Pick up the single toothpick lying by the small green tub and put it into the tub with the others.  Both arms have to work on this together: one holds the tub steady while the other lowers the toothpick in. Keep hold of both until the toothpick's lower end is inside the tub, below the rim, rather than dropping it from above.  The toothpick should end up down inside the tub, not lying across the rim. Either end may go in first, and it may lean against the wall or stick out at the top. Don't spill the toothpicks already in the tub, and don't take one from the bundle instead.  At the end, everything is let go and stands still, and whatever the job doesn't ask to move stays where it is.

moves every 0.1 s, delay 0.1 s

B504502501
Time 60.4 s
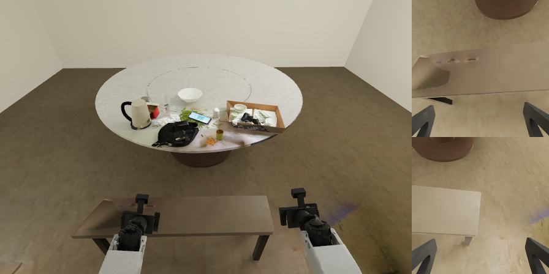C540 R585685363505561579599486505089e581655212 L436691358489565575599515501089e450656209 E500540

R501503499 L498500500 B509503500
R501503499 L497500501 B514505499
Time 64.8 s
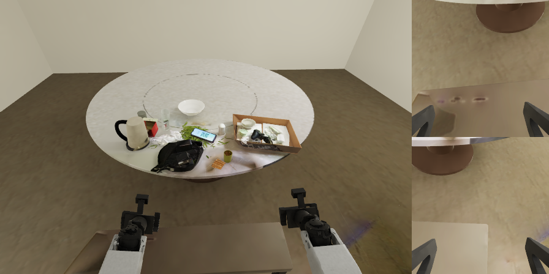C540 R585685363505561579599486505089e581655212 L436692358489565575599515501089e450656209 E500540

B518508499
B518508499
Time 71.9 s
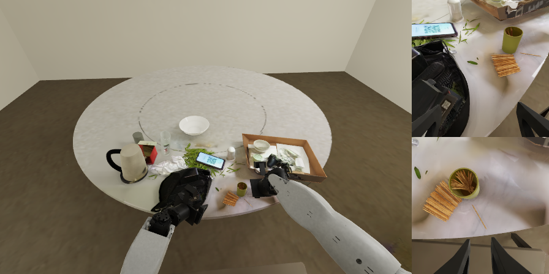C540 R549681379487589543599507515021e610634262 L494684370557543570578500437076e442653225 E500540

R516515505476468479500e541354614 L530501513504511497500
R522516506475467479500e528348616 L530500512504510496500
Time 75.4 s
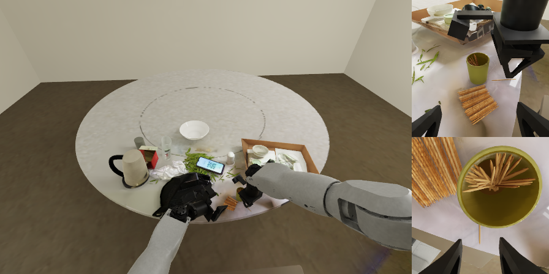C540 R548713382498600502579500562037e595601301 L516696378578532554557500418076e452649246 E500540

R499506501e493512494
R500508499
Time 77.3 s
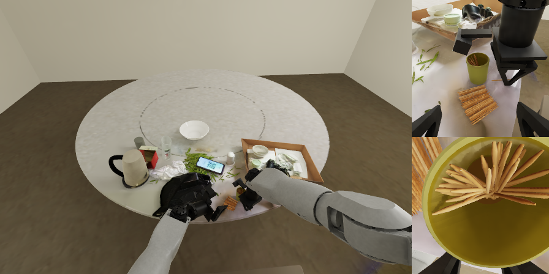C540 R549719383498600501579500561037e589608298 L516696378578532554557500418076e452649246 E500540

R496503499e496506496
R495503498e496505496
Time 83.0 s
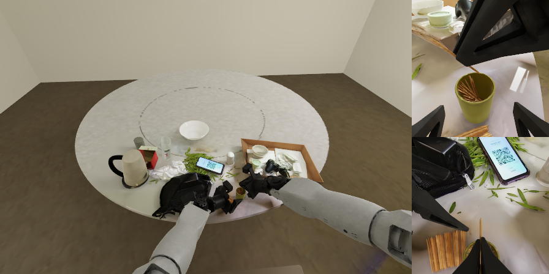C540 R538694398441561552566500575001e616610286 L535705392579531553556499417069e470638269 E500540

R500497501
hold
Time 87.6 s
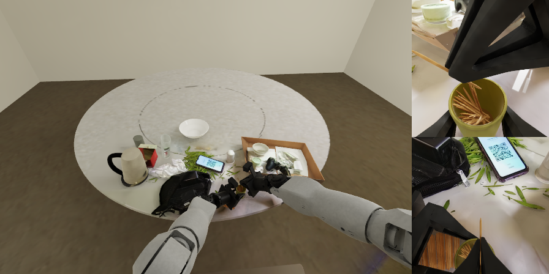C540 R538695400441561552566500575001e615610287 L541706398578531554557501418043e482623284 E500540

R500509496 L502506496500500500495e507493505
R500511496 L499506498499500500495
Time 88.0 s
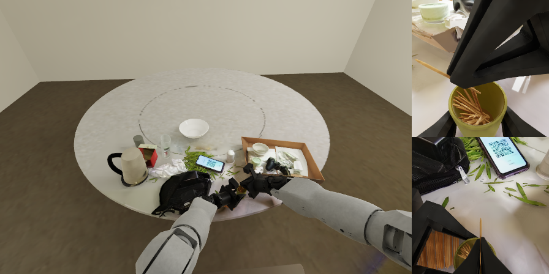C540 R539697400440561552566500575001e614611286 L542707397578531554556500417043e484622285 E500540

R498506497
R499504498
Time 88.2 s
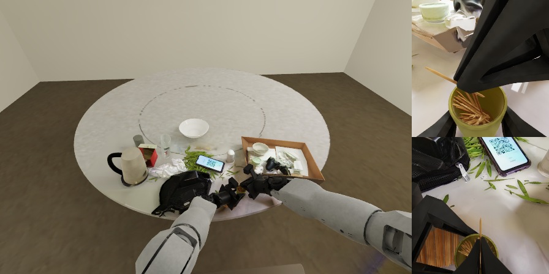C540 R539697400441561552566500575001e614611286 L542707397579531553556500417043e484622285 E500540

R499504498
R499504498
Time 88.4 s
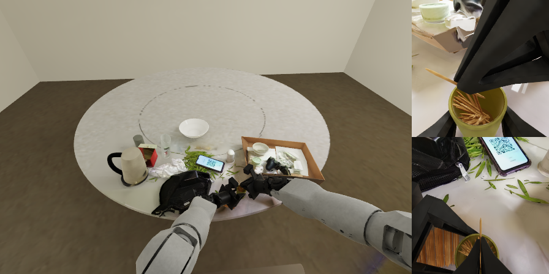C540 R539697400441561552566500575001e614611286 L542707397579531553556500417043e484621286 E500540

R499503498
R499503498
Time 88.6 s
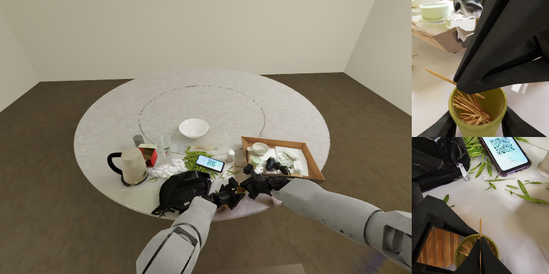C540 R539697399440561552566500575001e614611286 L542707397579531553556500417043e484621286 E500540

R499503498
R499503499
hold
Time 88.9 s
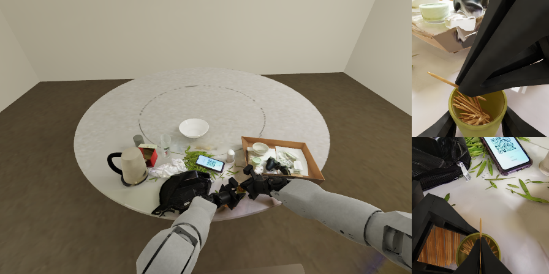C540 R539698399440561552566500575001e614611286 L542707397579531553556500417043e484621286 E500540

hold
hold
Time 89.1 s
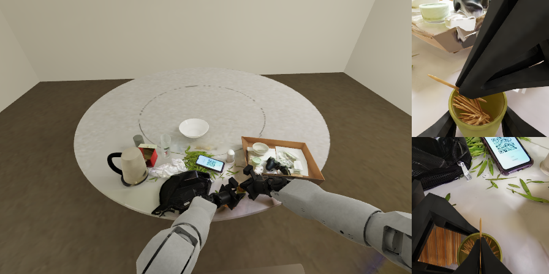C540 R539698399440561552566501575001e614611286 L542707397579531553556500417043e484621286 E500540

hold
hold
R500501500500500500515 L500501500500500500490
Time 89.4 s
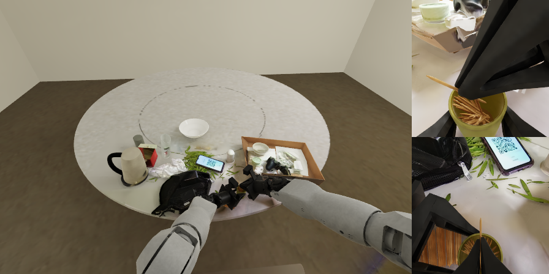C540 R539698399440561552566501575001e614611286 L542707398579531553556500417043e484621286 E500540

R501501500500500500515
R500501500500500500509 Le491514491
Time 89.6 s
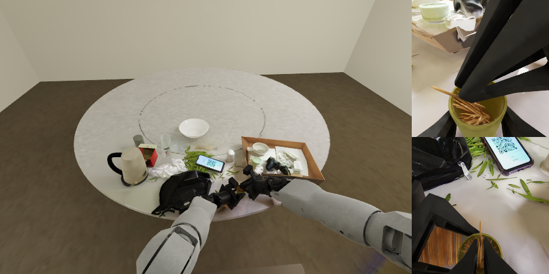C540 R539698399440561552566501575011e614611286 L542707398579531553556500417043e484621285 E500540

Le491514491
L500502498
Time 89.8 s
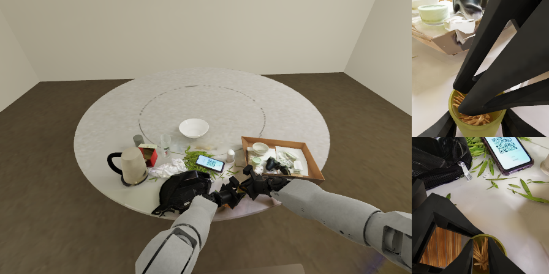C540 R539698399440561552566501575015e614611286 L543706398579531553556499417043e483622285 E500540

L497504498
L498501501
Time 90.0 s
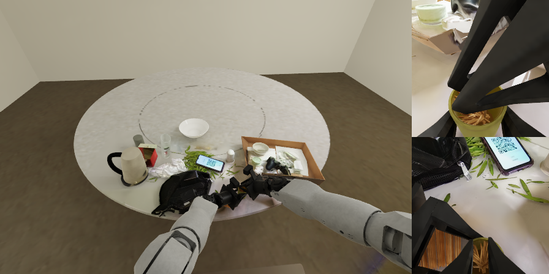C540 R539698399440561552566501575015e614611286 L543706397579531553556499417043e483624284 E500540

Le499500500
R505495496500500500525 L501499501501500500539
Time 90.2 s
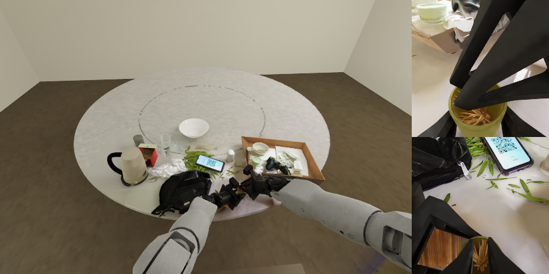C540 R539698399440561552566501575015e614611286 L542707397579531553556500417043e482624283 E500540

R509490492500500500525 L502500500500499500539
R517484487500500500513 L501502499500500500528
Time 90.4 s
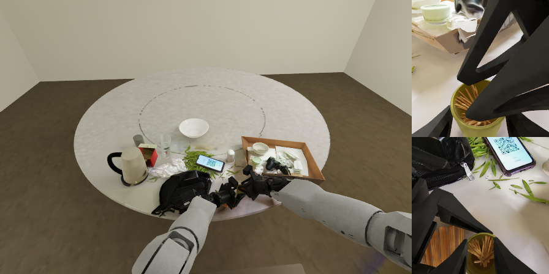C540 R538697397439561551565501576032e616611285 L542706398579531554556500417063e482624283 E500540

R525480486 L499503498500500500508e501497502
R528478484 L489498494
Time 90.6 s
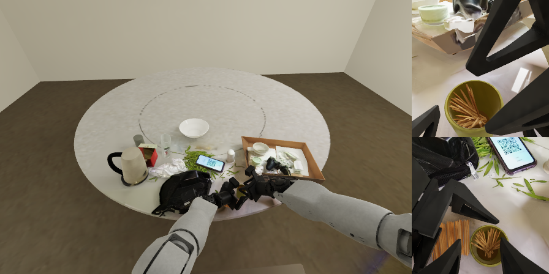C540 R541694394439561550564501577039e621609283 L542707397579531553556499417079e482625282 E500540

R526475485 L483486492
R518478489 L472482485e441547453
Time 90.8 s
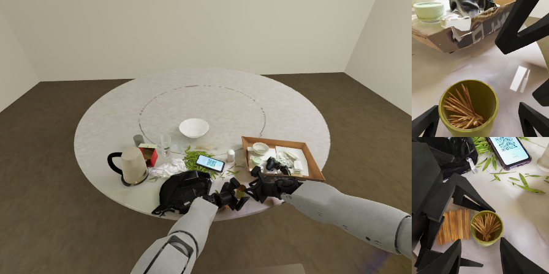C540 R546691390440562550564501576039e628607280 L544704397579531553555500417080e479628280 E500540

R512484495 L465490478e442541454
R507490497 L467492476e450532460
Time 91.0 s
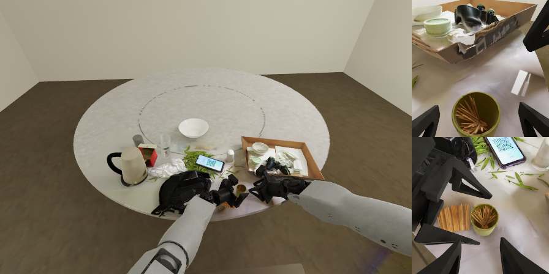C540 R550687388440562551565501576039e633604278 L540701396579530554556500417080e471634274 E500540

R503492497 L474490481e463522469
R501493498 L485493489
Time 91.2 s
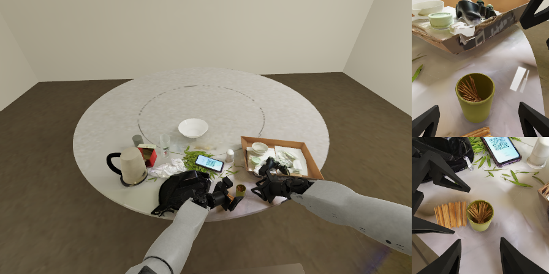C540 R551686387440562551565500576039e634603277 L533699391579531553556500417080e462640267 E500540

R501495501 L493494495
R502496502 L498489497
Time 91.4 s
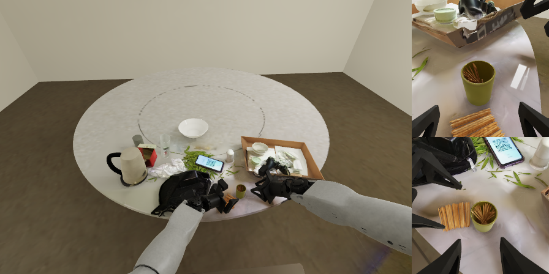C540 R550685387439562550564501576039e635603276 L529700389578532554557500418080e458642263 E500540

R502497502 L497490497
R502497502 L495493497
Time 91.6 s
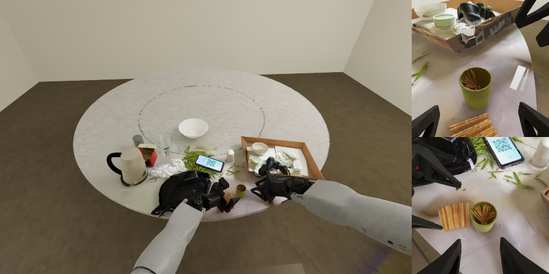C540 R550685387440562551565501576039e635603276 L531696389579531553556500417080e457643262 E500540

R501498501 L492497496
L493498496
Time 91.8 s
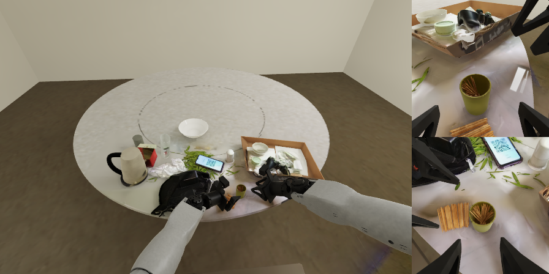C540 R551685387440561551565501576039e635603276 L530694389579530553556500417080e456643261 E500540

L495497496
L497496498
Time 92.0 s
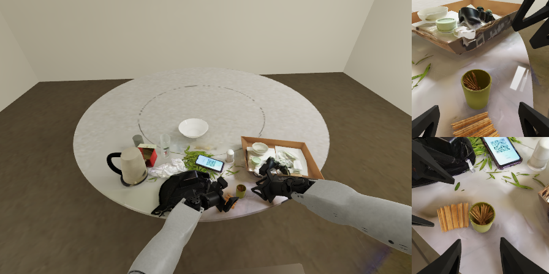C540 R551684387440561551565501576039e635603276 L529694388579531553556500417080e455644260 E500540

L499497499
hold
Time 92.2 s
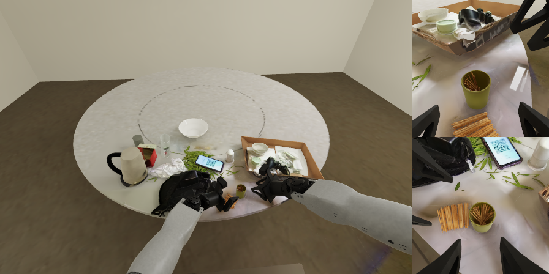C540 R551684387440561551565501576039e635603276 L528693387579531554556500417080e454644259 E500540

hold
hold
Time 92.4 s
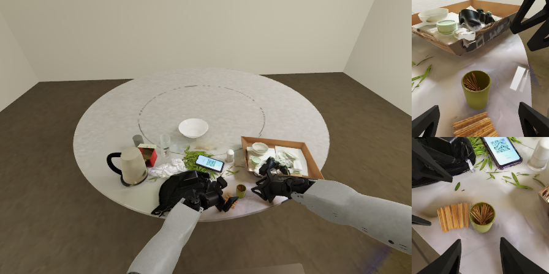C540 R551684387440561551565501576039e635603276 L528693387579531554556500417080e454644259 E500540

hold
hold
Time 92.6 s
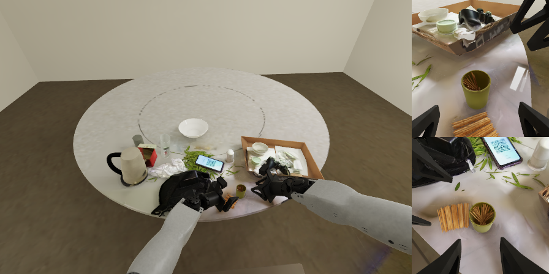C540 R551684387440561551565501576039e635603276 L528693387579531554556500417080e454644259 E500540

hold
hold
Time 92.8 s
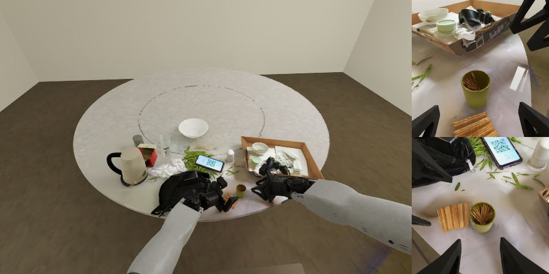C540 R551684387440561551565501576039e635603276 L528693387579531554556500417080e454644259 E500540

hold
hold
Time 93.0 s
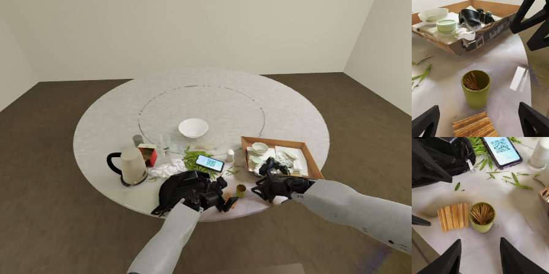C540 R551684387440561551565501576039e635603276 L528693387579531554556500417080e454644259 E500540

hold
hold
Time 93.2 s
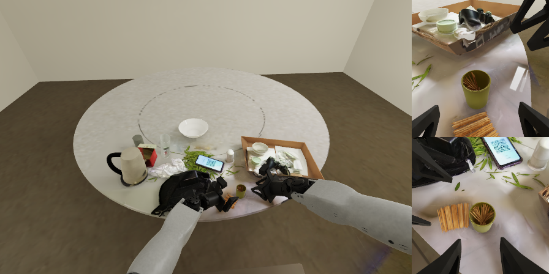C540 R551684387440561551565501576039e635603276 L528693387579531554556500417080e454644259 E500540

hold
hold
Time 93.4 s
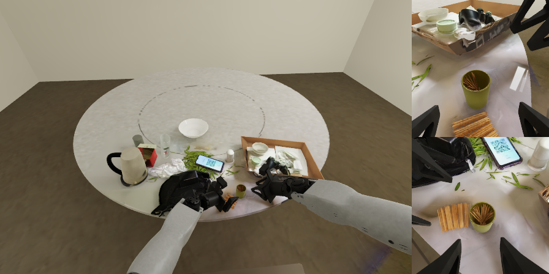C540 R551684387440561551565501576039e635603276 L528693387579531554556500417080e454644259 E500540

done
